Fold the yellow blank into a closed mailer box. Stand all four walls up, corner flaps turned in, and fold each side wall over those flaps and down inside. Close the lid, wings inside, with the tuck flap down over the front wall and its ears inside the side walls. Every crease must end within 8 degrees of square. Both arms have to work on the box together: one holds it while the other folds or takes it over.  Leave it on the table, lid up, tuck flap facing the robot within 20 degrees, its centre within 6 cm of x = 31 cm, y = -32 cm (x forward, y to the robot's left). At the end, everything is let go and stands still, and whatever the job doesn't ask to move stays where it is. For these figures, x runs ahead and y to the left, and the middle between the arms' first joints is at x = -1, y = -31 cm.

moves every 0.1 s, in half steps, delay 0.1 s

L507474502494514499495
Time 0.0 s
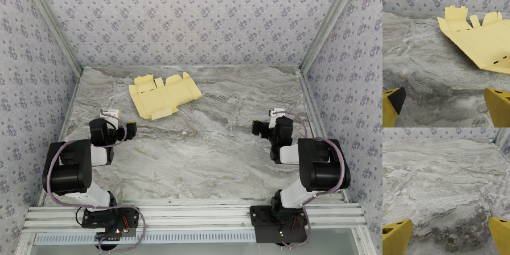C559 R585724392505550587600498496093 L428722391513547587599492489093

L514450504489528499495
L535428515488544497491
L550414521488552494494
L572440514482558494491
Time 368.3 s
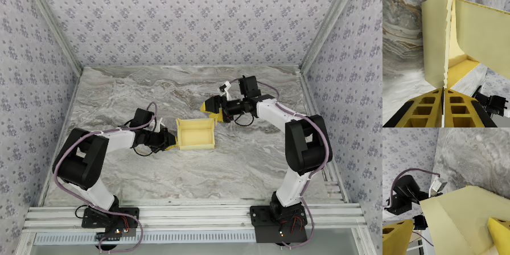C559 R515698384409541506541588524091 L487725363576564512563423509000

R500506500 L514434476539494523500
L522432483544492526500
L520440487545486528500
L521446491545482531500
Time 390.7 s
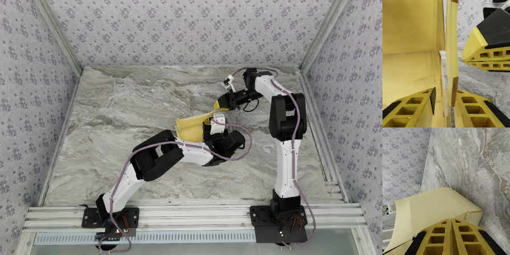C559 R526711401410541487536588533000 L522716389480520596598503520014

hold
hold
hold
L500498500500500500493
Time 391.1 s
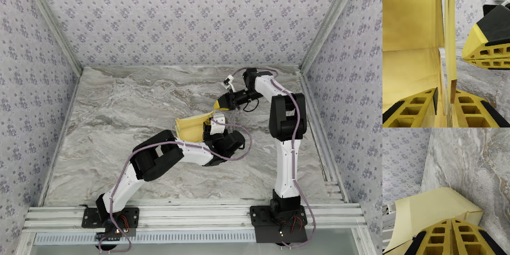C559 R526711401410541487536588533000 L521717389480521596598504519014

L501496502502500499493
L501496502
L503496500
L501496502
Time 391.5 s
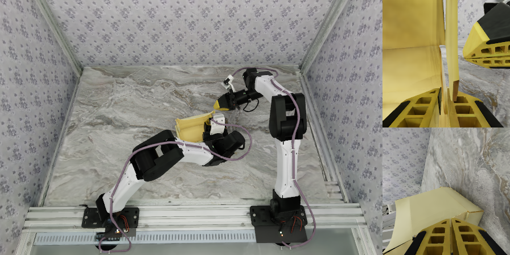C559 R526711401410541487536588533000 L521717389480521596598505519006

L501496502
L501496502502500499494
L501496502502500499494
hold
hold
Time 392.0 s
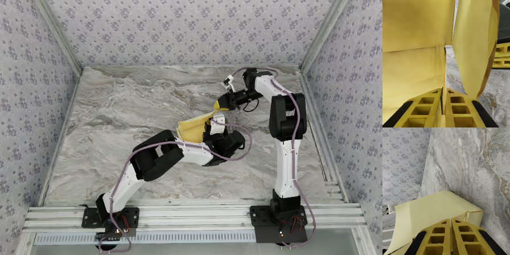C559 R526711401410541487536588533000 L521716389480521596598504519001

hold
L500498500500500500523
L500500500500500500523
L500500500500500500516
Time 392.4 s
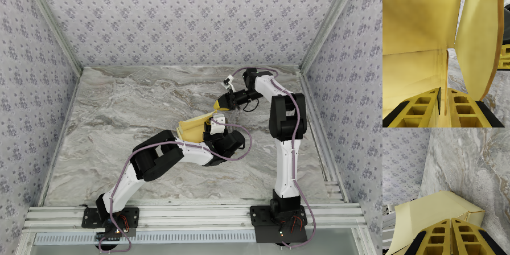C559 R526711401410541487536588533000 L522716389480520596598503519015

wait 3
L501498492
L503496485
L508490455
L512486429
L511482430
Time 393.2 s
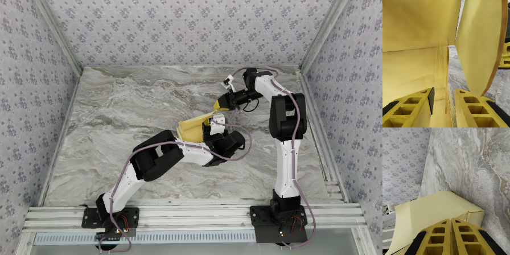C559 R526711401410541487536588533000 L522717388481521596598504519023

R486492496501500502500 L509470424499498498500
R473482491504500502500 L500458426498494497500
R459476487510500503500 L486456422485490491493
R446470487517500505500 L477458413476488489493
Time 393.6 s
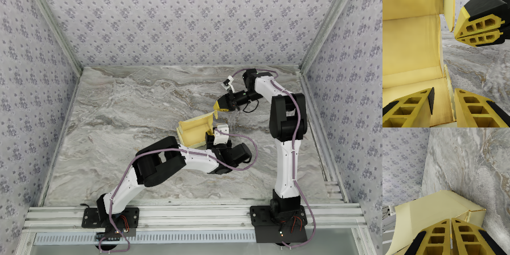C559 R525711399410541487536588530000 L525719378482526595598505517022

R442472488519500505500 L463466409464488487490
R443480492521500507500 L449476407456490489494
R461488505518500504500 L443480412454490490493
R477492513515502503500 L448480421458492490500
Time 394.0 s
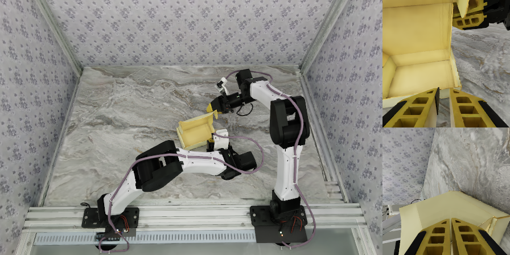C559 R517708394409541488535587534000 L523719367480541589598502521010

R488494517512502503500 L455480431464492490500
R493496513511502501500 L464480445475494494500
R495494509511500501500 L463486450478496497495
R495494509510500500500 L463488453480498501495
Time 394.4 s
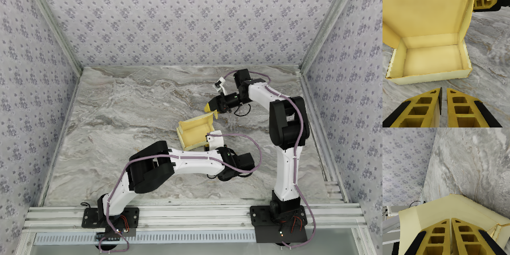C559 R515708395409540490534587536000 L520719360481557580597499524000

R495494507508500501500 L462486456482498499500
R495494504 L465480459484498500500
R496498501 L466480461486498498500
L466480461486498501500
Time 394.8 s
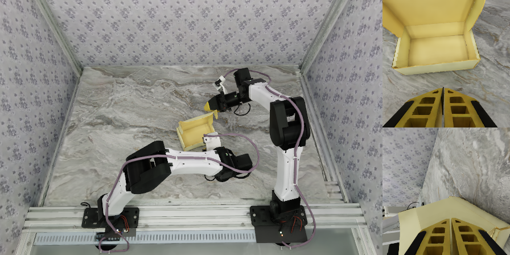C559 R515707396409540492534586539000 L518720357481563576597499525000

L466482461486498501500
L470480465488500502500
L471478470492500503500
L472476474495500504500
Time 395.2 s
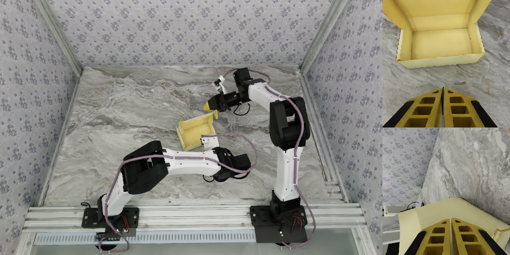C559 R515707396409540492534585539000 L517721354482567572597499526000

L474476477
L474474477
L475474479
L479476483
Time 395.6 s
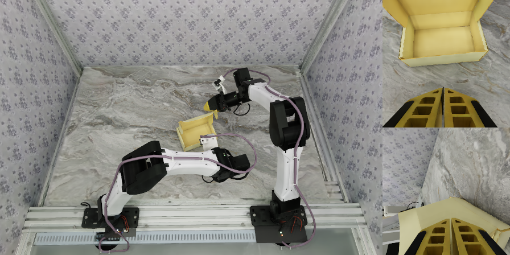C559 R515707396409540492534585539000 L516721353482568571597499526000

L484486490
L486498496
L490504497
L496504498
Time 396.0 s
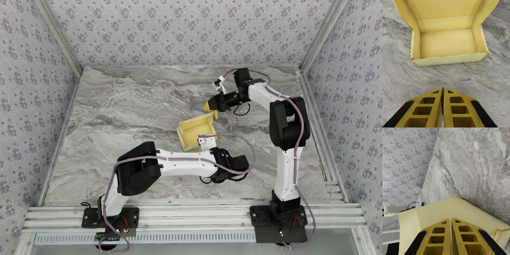C559 R515707396409540492534585539000 L514718351481568571597500526000

hold
hold
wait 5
R496516518491498489500
R493532539484496477500
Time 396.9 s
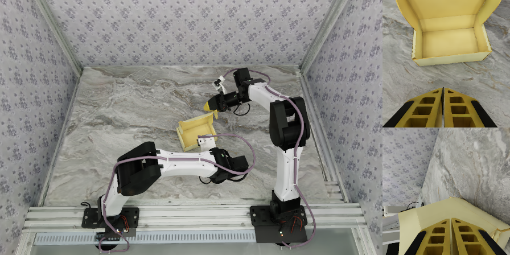C559 R515707396409540492534585539000 L513718351481568571597501526000

R491554550478494469500
R496586537472494461500
R507612505461494457500
R515616490460494455500
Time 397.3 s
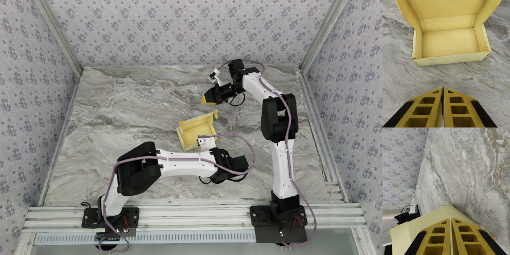C559 R512713407416552488546582535000 L513718351481568571597501526000

R521612481461492454500
R523606474464492455500
R525580457471494467500
R526556443477494477500
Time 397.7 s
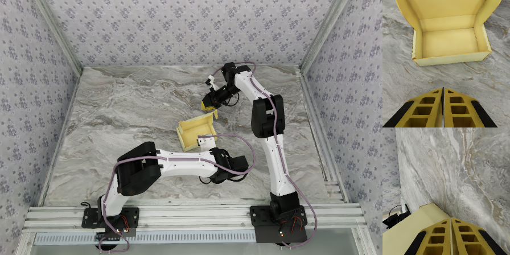C559 R514724407426564480558577526000 L513718351481568571597501526000

R525534442484496487500
R522506454494496492500
R514478473506496498500
R509468485512496503500
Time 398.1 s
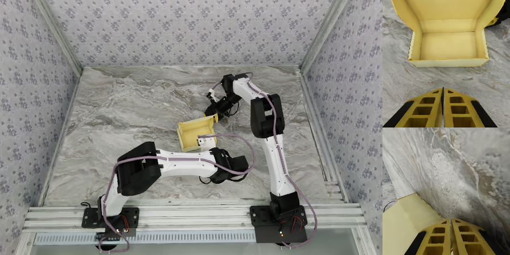C559 R517734397432566470565574516000 L513718351481568571597501526000

R510476484512496503500
R512486480510498503500
R512492480510498503500
R514490482510498503500
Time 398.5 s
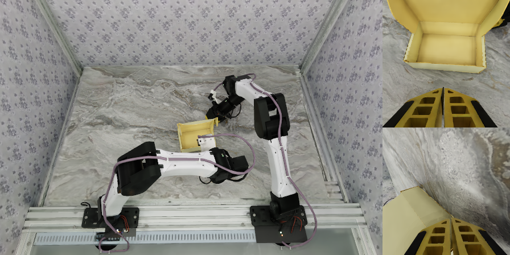C559 R519731393432567470565574517000 L513718351481568571597501526000

R513488484510498503500
R513486484510498503500
R511486494510498503500
R507488502510498503500
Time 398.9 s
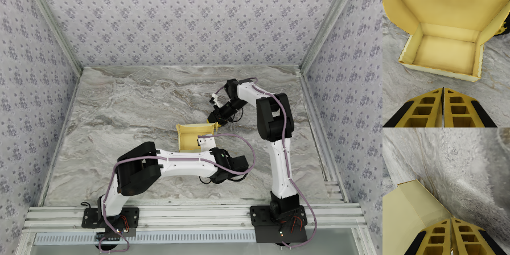C559 R520731388432567470565574517000 L513718351481568571597501526000

R508476527516504510500 L515492506512504503514
R511466543522510518500 L529486510524510504509
R510446545526514526500 L541480519535512505513
R512428547528520532500 L547476527542514508505
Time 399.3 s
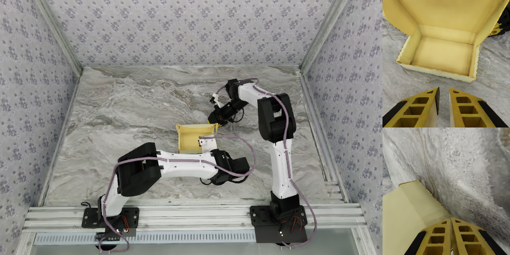C559 R521730390429566476562575521000 L516717351483564575597499523011

R509416534529522536500 L548474538546514510512
R503412523529522536500 L549468545547516508508
R500416516529520536500 L544468549547514508513
R498424514526518533500 L536474545545512508509
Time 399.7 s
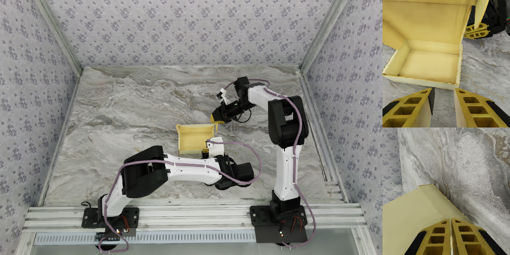C559 R522722390420559489556580523000 L522715354488551585599498516025

R500434516524514530500 L522488541539510510505
R501448520519510523500 L512498531527506512500
R501454520517508522500 L508498529525504509508
R502460516516508520500 L506496531523502507508
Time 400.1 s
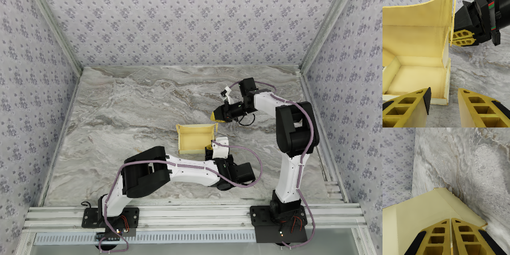C559 R522715389414552499549583526000 L526713358493538592600498509033

R505460509515508519500 L501500530522502508505
R503456510516508518500 L499496531521500507500
R504452512516508518500 L498494532521500504500
R504454512516508518500 L496492534520498502500
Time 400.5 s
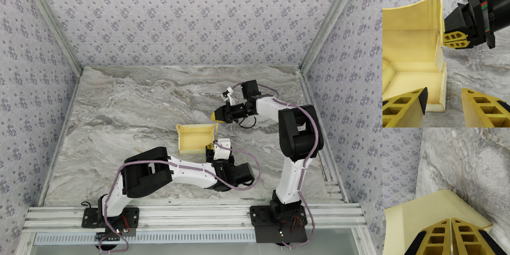C559 R522713388412547503546584527000 L527714360496531595600501504039

R504460512515506516500 L495492532517498502500
R505466516513504513500 L497488525513496500500
R504470518512502508500 L495490522510494500500
R505474516511502507500 L492492519508494501500
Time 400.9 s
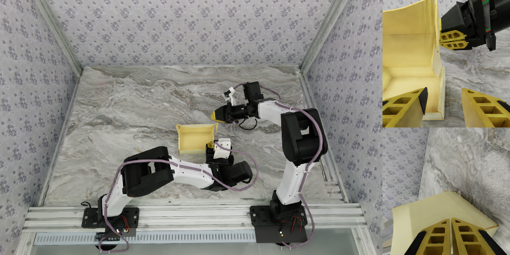C559 R522711388410544507544585528000 L528714362498527596600501502039

R507476515511500507500 L490494516508494501500
R507476515511500507500 L488496517507494502500
R506476513511500507500 L487498516507492502500
R504478512509500505500 L488498514504494502500
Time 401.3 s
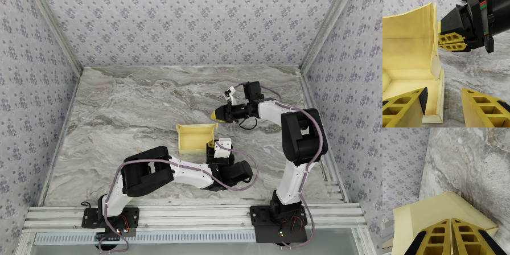C559 R522710388410543508543586528000 L528713362497525597600501503039

R502482509507500505500 L492502509
R499488506 L497504502
R499494506 L500506500
R500498503 L499508498
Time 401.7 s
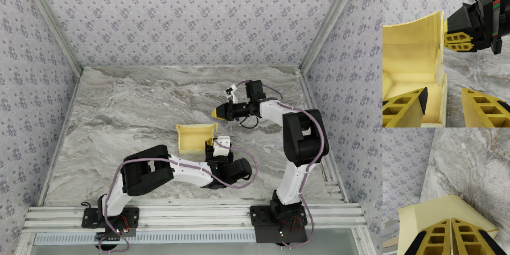C559 R522708389409540509541586531000 L526712364495523597600501505039

L500506497
L500504497
hold
hold
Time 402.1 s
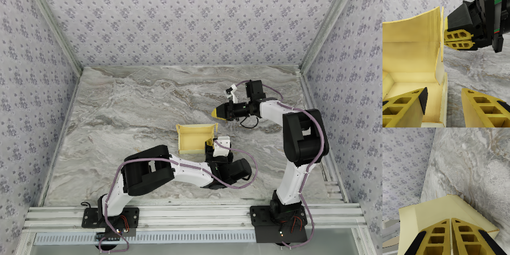C559 R522708389409540509541586531000 L526713364495523597600501505039

hold
L493502508498506501500
L487500516496510501500
L489500532496510501500
L505486545497508492500
L520472535499508486500
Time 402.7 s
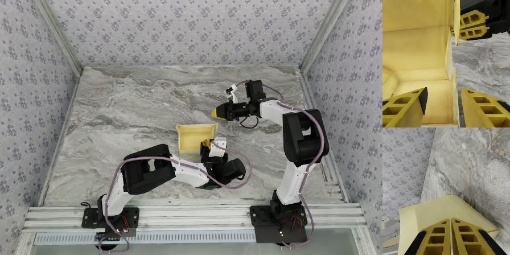C559 R522708389409540509541586531000 L522717366494524597600508504039

L522476528499508486500
L523484525498510488500
L521488527497508490500
L517492525498508491500
